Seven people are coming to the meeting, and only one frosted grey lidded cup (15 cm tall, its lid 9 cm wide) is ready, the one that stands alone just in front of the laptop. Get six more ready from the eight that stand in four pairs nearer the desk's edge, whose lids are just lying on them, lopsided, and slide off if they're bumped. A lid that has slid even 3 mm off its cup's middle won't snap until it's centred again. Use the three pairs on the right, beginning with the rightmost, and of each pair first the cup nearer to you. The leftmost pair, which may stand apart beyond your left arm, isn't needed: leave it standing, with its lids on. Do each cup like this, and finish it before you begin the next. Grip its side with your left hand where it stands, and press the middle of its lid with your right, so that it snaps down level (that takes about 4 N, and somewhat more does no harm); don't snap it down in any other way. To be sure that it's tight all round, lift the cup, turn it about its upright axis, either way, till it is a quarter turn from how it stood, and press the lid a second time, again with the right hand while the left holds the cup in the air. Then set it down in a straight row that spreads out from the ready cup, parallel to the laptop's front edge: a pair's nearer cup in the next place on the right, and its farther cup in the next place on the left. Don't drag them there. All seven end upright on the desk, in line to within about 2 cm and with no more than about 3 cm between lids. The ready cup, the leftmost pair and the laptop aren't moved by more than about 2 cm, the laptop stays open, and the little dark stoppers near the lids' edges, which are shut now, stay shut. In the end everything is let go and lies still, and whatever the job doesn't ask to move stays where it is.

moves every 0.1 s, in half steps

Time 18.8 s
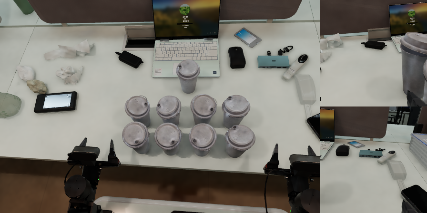C562 R580691311512507599599498488088 L426694323508507599599506492088

R498498504498496502483 L506492494498500496500
R498498506494492506482 L511484485496500494500
R495488512492484506473 L519474477494498492500
R493482514492478504481 L523474473491498490500
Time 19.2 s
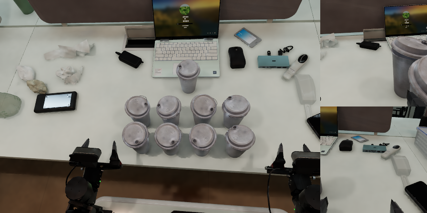C562 R580692312507514599600501493060 L430691319511509599599502489088

R489480519488472501473 L532480470492496494500
R487480521486470499481 L538484470492494498500
R485478523486466497473 L545490472492492500500
R485480525484464495481 L545490476494490500500
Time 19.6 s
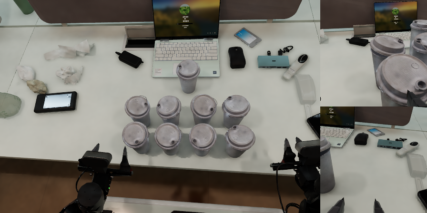C562 R579689316489524596599503511025 L441689313514515598599502486088

R485482525482460493476 L551492479496488498500
R485486525480460491485 L555490481498490496500
R483488523478460491487 L559494483498490494500
R483488523477458489500 L561498485498492494500
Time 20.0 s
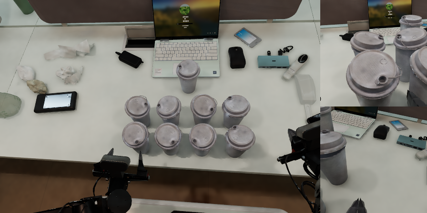C562 R577686322468538587594502533000 L454689309512519598599503487088

R485490523477458489500 L561504489498492494500
R485490521479458487500 L564506491498492494500
R485492519479460487500 L564506491498492496500
R483492517479458487500 L564508493498494498500
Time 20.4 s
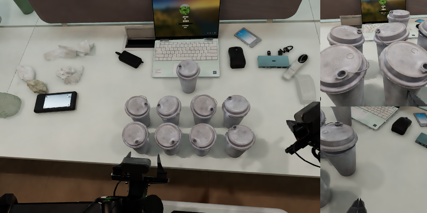C562 R577684328453553571584502554000 L468691307510522597599502489088

R483492515481460487500 L562510495500494498500
R483490513481460487500 L564510495500494498500
R485490511483464487500 L564510495
R488494509483466485500 L564512497
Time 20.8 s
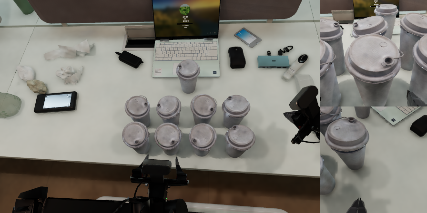C562 R575681332444564553569502572000 L482695306509525596600501490088

R488496505485470487500 L564512499502496500500
R490496505487474489500 L566510501
R490496501491480490500 L566512501
R492496498494484492500 L566516501
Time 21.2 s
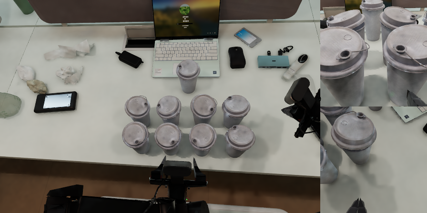C562 R574681335442571540558501581000 L495699305508526596600501491088

R494498496494490496500 L566514503504500500500
R496500494496494500500 L566514505506502500500
R496500492 L568516504506502502500
R496498494 L568516504508502502500
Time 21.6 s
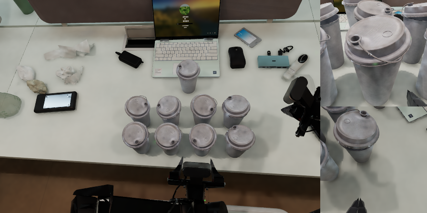C562 R574681335442572538556501583000 L509703305510525596599500489088

R496498494 L566518503508502502500
R496498494 L566516503510502501500
R496498496 L566516503510502501500
R496498498 L566518503512502501500
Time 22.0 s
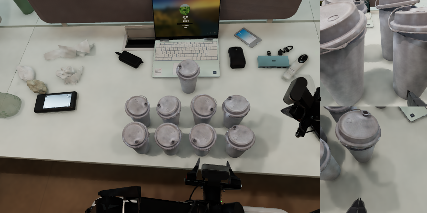C562 R574681334442572537555502583000 L523709306514522597599501486088

R498496500 L562516503512502501500
L554514501510500501500
L538506502508500500500
L528504503506498502500
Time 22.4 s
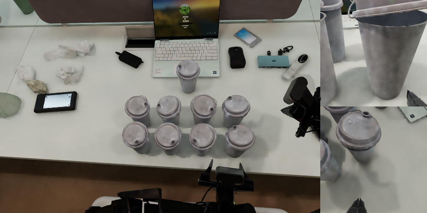C562 R574680334441572537555502583000 L533713305516518597599501483088

L524502503506498502500
L520502501506498502500
L516502501506498502500
L510498501
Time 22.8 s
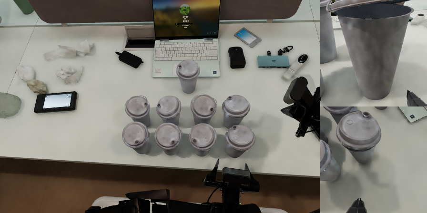C562 R573680334441572537555502583000 L538715305517517597598501482088

L508498502
L508498502504498500500
L508500502
L510500501506498502500
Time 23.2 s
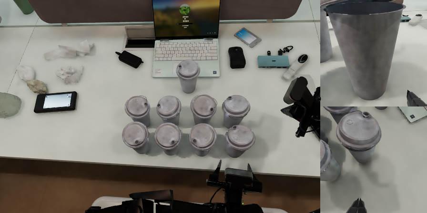C562 R573680334441572537555502583000 L540716305518516597598501482088

L508500502
L502496500
L498492500
L496492502
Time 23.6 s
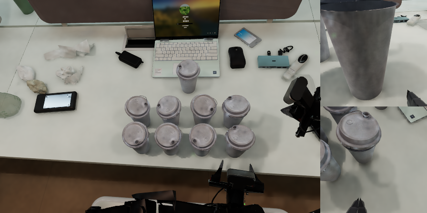C562 R573680334441572537555502583000 L541717305518515597598502482088

L496494502
L494494502
L494494502
L496496502
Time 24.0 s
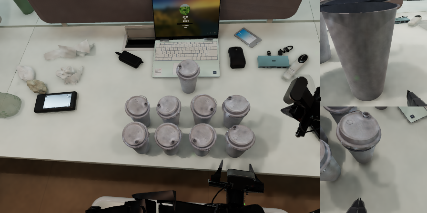C562 R573680334441572537555502583000 L541716305517514598598502483088

hold
hold
hold
hold
R492500496 L503494514
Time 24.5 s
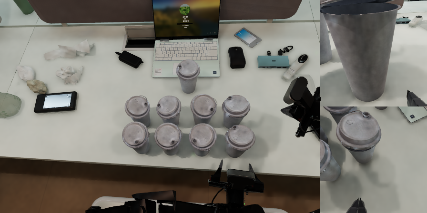C562 R573680334441572537555502583000 L541716306516514598599503483088

R484500493498500498500 L506488530
R471498487 L509488548
R467498484498502494500 L513492555
R465500482498504492500 L515498553
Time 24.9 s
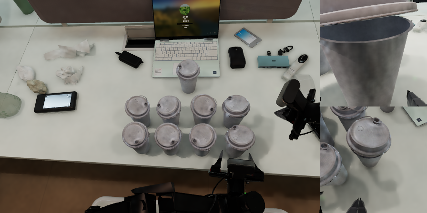C562 R567680331441573535554503584000 L542714315515513598599502485088

R463502482498504492500 L517506547
R459502480498504494500 L514508533
R455504480498504492500 L511506519
R455504480496504492500 L508504508498504498493
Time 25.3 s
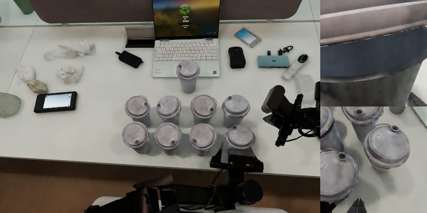C562 R558680327443575534553503585000 L543715321515513598599503485087

R457506480496504492500 L508504502498504498493
R459510482498506492500 L508504500498504498489
R459512484498506492500 L506504500498504500493
R465514488500506494500 L506504500498504500490
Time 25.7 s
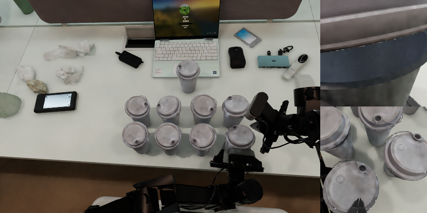C562 R548681322445578531553503585000 L543714321515514598599502484075

R469516490500506494500 L506504500498504500493
R478520493500506494500 L504504500500502500491
R482524495500506496500 L502502500500502500494
R494532500502506496500 L502502502500500500481
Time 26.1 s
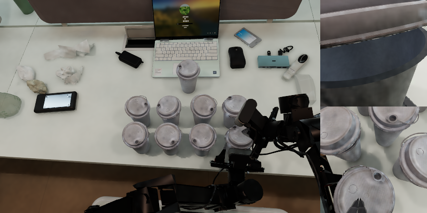C562 R543686319447579530554504584000 L544715321516514598599502483069

R500534506504504496500 L500502500500500500481
R505534510 L500502500500502500482
R505532510
R504532508
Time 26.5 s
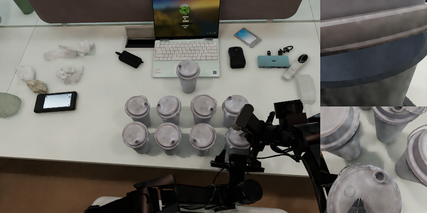C562 R543692320447579531554503584000 L544715321517514598599502483069

R504532508
R508526506
R508518504500504496500
R512496501498506494500
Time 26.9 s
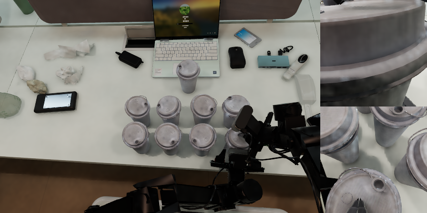C562 R542693320446577532553502585000 L544715321517514598599502483069

R512480499498506492500
R510470499498504494500
R506482502
R510488497
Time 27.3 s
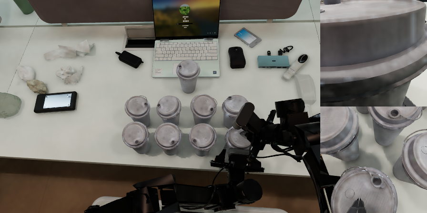C562 R543689320447579532554503584000 L544715321517514598598502483069

R514488497
R516484497
R512484495
R510484495
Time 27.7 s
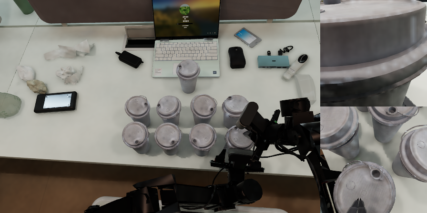C562 R545687319448579532555503583000 L544715321517514598598502483069

R510486495
R512486497
R510488497
R506492500
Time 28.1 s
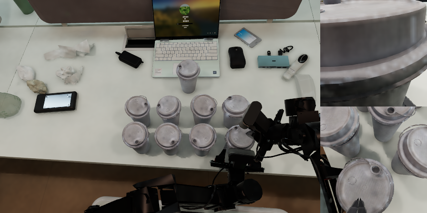C562 R546685318448579532555503583000 L544715321517514598598502483069

hold
hold
R502498502
hold
hold
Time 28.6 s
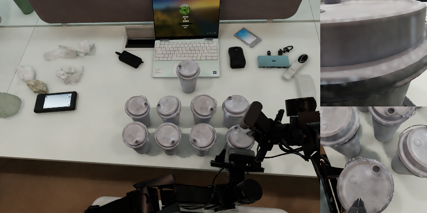C562 R546684318448579532555502584000 L544715321517514598598502483069

hold
hold
hold
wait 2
R500484500 L500490500
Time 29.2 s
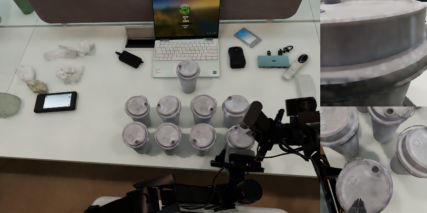C562 R546684318448579533555502583000 L544715321517514598598502482069

R500468500 L500480500
R498456500 L506464494500506500490
R498456498496502500500 L509450487500512498490
R496456496496504502500 L517432481500522494490
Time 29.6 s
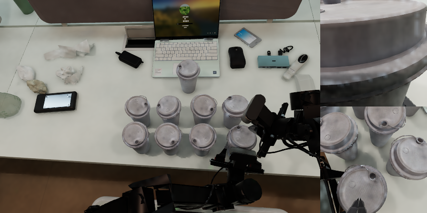C562 R546675319449579534556500583000 L544712320523517596597506475069

R496456496498506504500 L523424475500530492490
R494456498498506504500 L527422473500536492490
R492454500498506504500 L527420473501538490490
R490454501498508504500 L523418477501540490490
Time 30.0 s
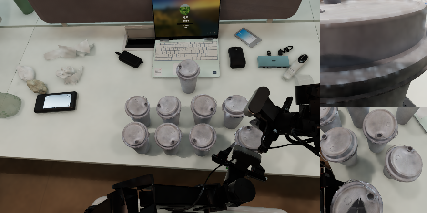C562 R545666320448577538558500581000 L548702314546520587588505452069

R490456501498510504500 L521418481501542490490
R490458501498510506500 L515420489501542490490
R492460500498510506500 L510424495502542492490
R492462502498510506500 L504428500504544492490
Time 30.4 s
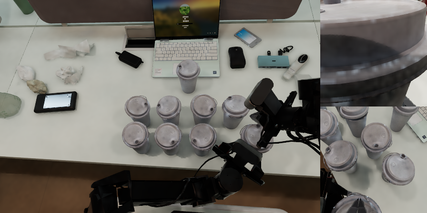C562 R544657321448574542563500578000 L550693312568522569571502429069

R490464503500510504500 L500432504504544492490
R490468503500510504500 L494436508503544490490
R490468505500512506500 L493438510503544490490
R490474505500512506500 L489442513505544490490
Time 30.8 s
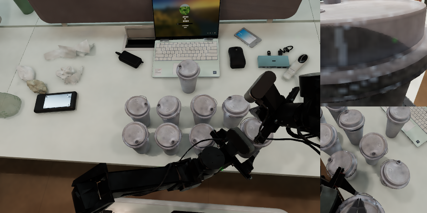C562 R542650321448572546567501574000 L548686314586523547548499412069

R490478505500510504500 L489444515505544490490
R492482506502510504500 L487448517505546490490
R492484508502510504500 L485448517505546490490
R494492506502508504500 L492450508507528490490
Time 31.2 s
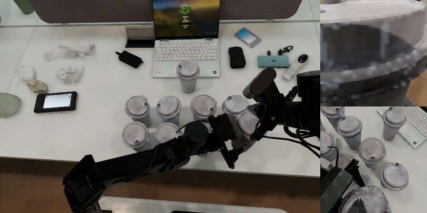C562 R541647322450571549571501570000 L545683317595522521523496403069

R494494506502506504500 L494452506509528487490
R494496504502506504500 L494454508507530488490
R494498504502506502500 L493456516507526490490
R496500504 L495468512508524492490
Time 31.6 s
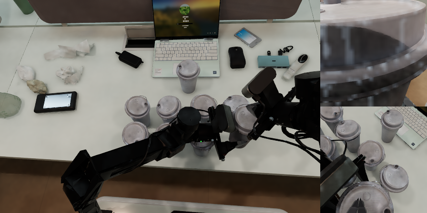C562 R540647322450570552573501568000 L543680319598520505506495400069

R496502506502504502500 L496470508508526492490
R496502506 L497470510508526492490
R496500504 L499472510508516492490
R496502504502504502500 L498472508508518492490
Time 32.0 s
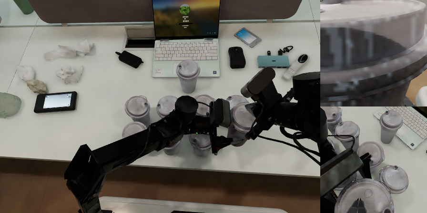C562 R539648323450569553574502568000 L542679320598519490491493401069

R498506504 L497472510508522492490
R498504504 L498474508508516492490
L500478506508506492490
L506478502510500491490
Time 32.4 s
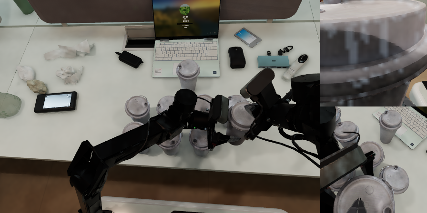C562 R539648323451569553574502567000 L540678321597518482483493402069

L506476504510500491490
L506478506510498491490
L504478506510498491490
L504482506508498494490
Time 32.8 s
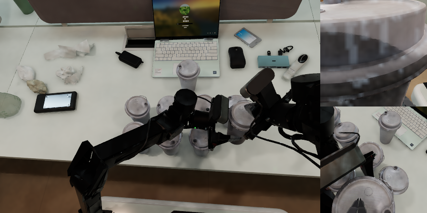C562 R539648323451568554575502566000 L541677321597516482483495402069

L502486504
L502492502
L500496502
L500496500
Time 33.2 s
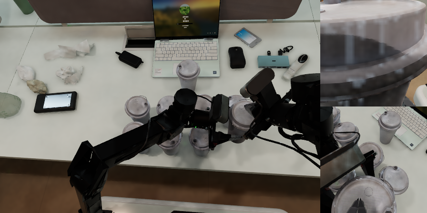C562 R539648323451568554575502566000 L541676321597515483483497401069

hold
hold
R504516502
R508534502
R506540502
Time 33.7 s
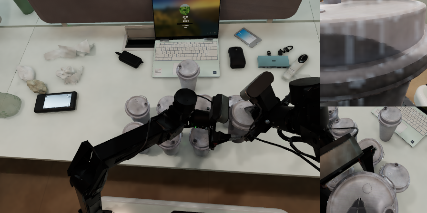C562 R540653323451569554575502566000 L541676321597515483484497401069

R502534502
R498526502
R498534500
R500530498 L500494498
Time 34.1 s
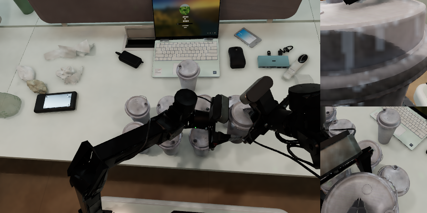C562 R539656324450565557575500566000 L541677322597517484485495401069

R502526494494500498500 L502490498
R504524492492500496500 L502488498504504496490
R504522492490500497500 L502488498
R504508492488500497500 L502490498
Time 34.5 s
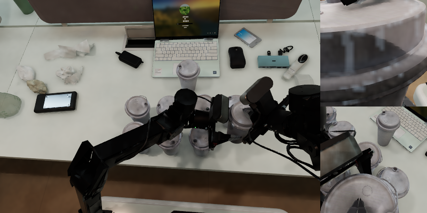C562 R539656324449564557575500566000 L541677322597516484484496401069

R504492492488500497500 L502490498
R504472492492500496519 L500492498
R504458494494500496519
R511462487502500502533 L498512502496498504490
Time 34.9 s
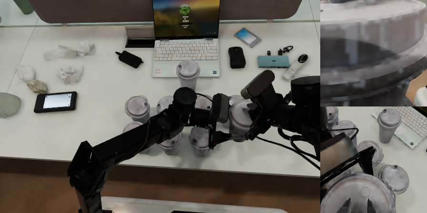C562 R540650324451568554575502566021 L542673321597512481481501402069

R515468481513498509521 L498520504492494506490
R521482475521496519530 L498520506492494508490
R521490475529492524521 L498518504494496506490
R521504475533492526531 L498510502
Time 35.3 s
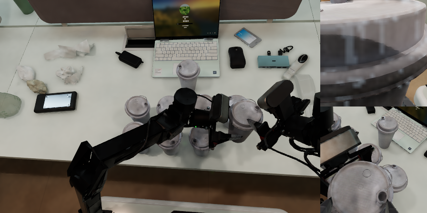C562 R545650318444556561575504566059 L541675321597514483483498401069

R519512475538490528521 L500506502
R515524479540490530523 L500504502
R511530483542490530514
R505532490540490528507
